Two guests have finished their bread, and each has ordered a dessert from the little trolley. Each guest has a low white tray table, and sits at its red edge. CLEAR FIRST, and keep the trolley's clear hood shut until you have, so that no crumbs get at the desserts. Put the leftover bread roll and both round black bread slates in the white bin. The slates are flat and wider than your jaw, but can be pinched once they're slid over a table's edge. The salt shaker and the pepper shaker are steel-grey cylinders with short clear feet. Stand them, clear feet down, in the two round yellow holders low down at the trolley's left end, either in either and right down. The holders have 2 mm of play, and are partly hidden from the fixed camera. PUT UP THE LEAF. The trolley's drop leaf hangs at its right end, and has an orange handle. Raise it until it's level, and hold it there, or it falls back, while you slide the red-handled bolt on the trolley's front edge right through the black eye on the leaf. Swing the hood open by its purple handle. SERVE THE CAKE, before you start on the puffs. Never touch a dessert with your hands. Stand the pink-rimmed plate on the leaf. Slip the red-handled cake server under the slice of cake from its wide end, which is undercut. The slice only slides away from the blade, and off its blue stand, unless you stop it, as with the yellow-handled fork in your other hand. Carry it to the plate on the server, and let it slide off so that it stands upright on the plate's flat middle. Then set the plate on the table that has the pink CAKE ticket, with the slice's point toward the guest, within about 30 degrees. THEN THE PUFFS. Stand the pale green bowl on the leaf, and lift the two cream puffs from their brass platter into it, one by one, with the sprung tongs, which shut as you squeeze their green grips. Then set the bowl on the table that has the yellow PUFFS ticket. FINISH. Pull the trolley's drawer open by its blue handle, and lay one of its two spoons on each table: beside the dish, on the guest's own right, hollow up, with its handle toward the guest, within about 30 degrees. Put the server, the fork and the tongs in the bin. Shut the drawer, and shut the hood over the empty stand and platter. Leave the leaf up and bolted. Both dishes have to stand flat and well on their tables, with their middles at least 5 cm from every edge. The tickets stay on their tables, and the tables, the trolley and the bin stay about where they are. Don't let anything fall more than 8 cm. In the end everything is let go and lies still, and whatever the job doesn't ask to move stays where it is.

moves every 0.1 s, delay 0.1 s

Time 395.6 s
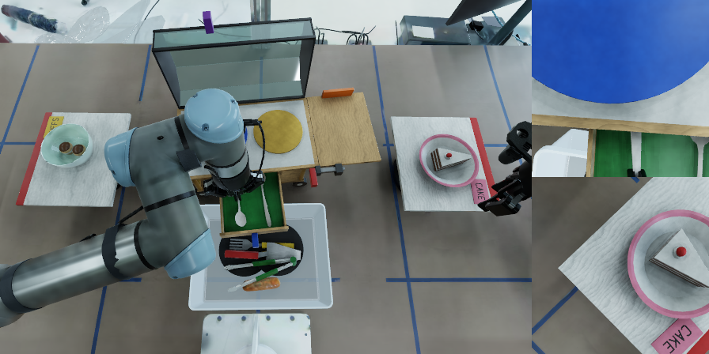C570 R620653294500600500572500569056 L481665298501600491598500518006

L501491487
L502491487
L502490485
L501487485
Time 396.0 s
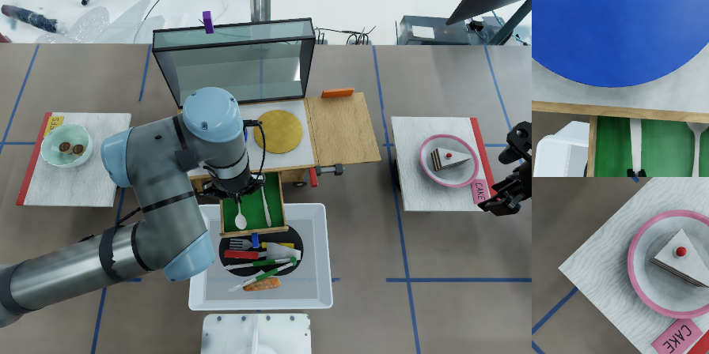C570 R620653294500600500572500569056 L482663295502599490598500518006

L500489489
L500486490
L500484491
L500481490
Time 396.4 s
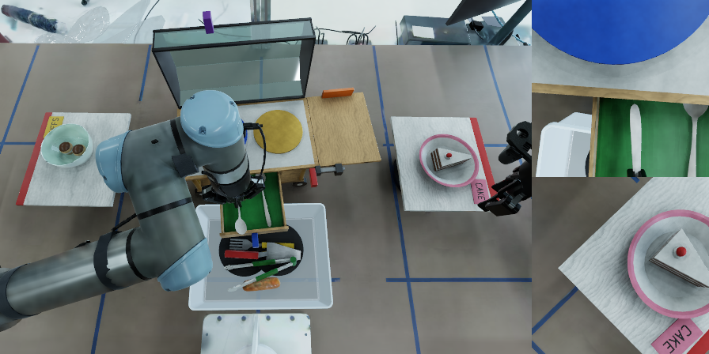C570 R620653294500600500572500569056 L482661293502599490598500518005

L501478490
L502479491
L501484494
L501489496
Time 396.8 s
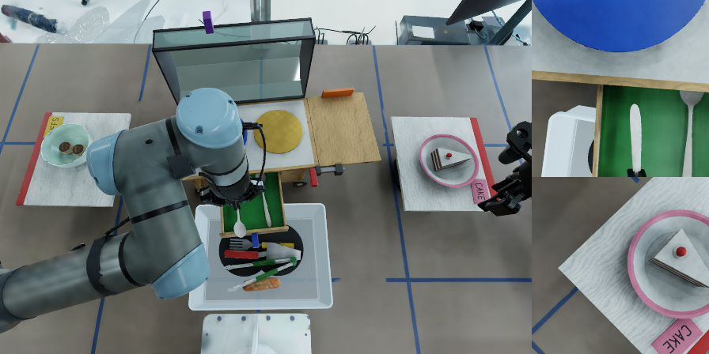C570 R620653294500600500572500569056 L482657291501599490598500518005

L501494498
L501496499
L500497500
L500498500
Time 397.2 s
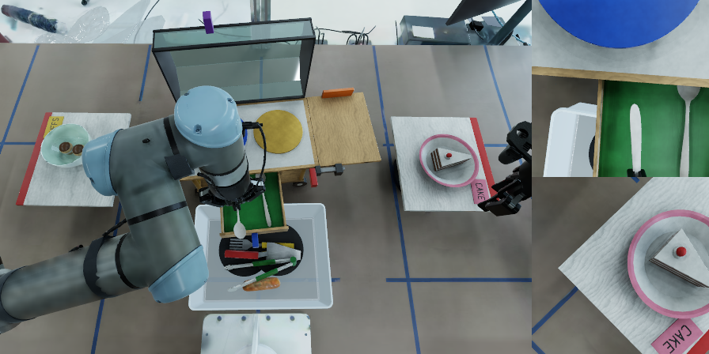C570 R620653294500600500572500569056 L482655290502599490598500518005

hold
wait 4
L481503502500494501495
L441505502501482503495
L401505501502470505495
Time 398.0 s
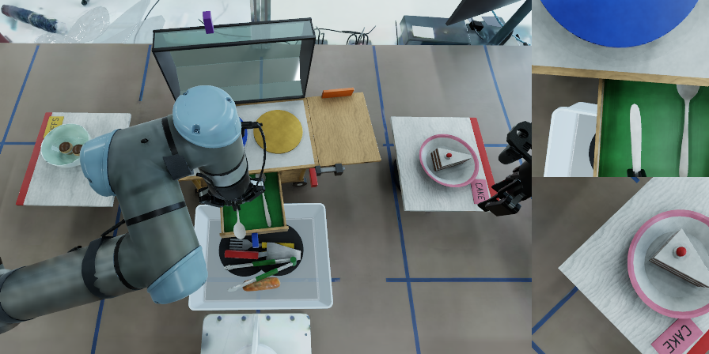C570 R620653294500600500572500569056 L480655290502600490598500521005

L392502499503467506495
L413500498502473504495
L442499498502482503495
L467499499501490502495
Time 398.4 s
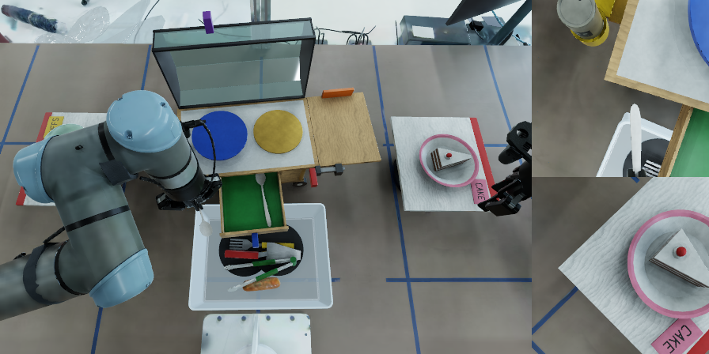C570 R620653294500600500572500569056 L457655290500600492590504544005

L484499500501495501495
L492500500
L496500500
L498500500
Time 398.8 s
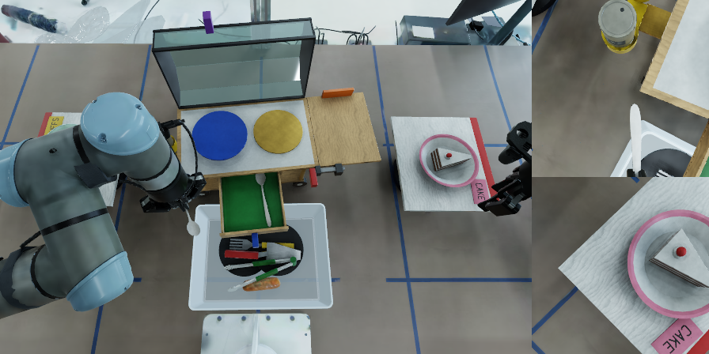C570 R620653294500600500572500569056 L453655290499600493588504548005

hold
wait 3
L495502503500498500495
L479507511500492501495
L453515522501482502495
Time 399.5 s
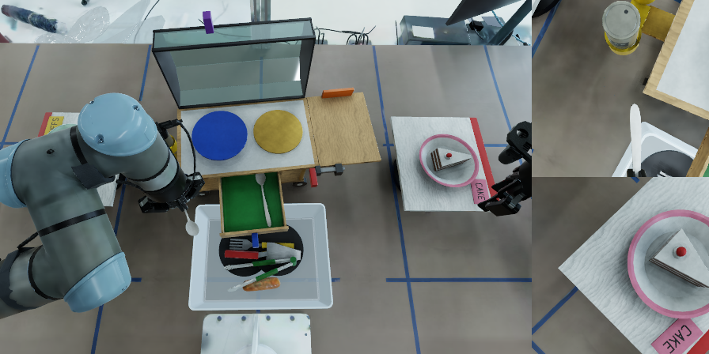C570 R620653294500600500572500569056 L452655290499600493587504548005

L422523533502470504495
L391528541504459505495
L407523534503466505495
L388522534504460505495
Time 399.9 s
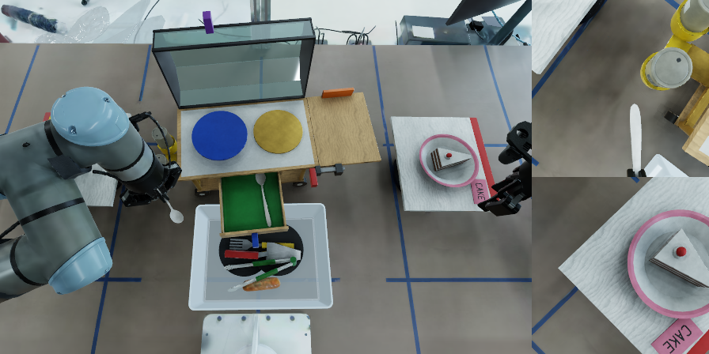C570 R620653294500600500572500569056 L433660298498600495572505569005

L374520530504455505495
L396515522504463504495
L383513519504458503495
L378509512505457503495
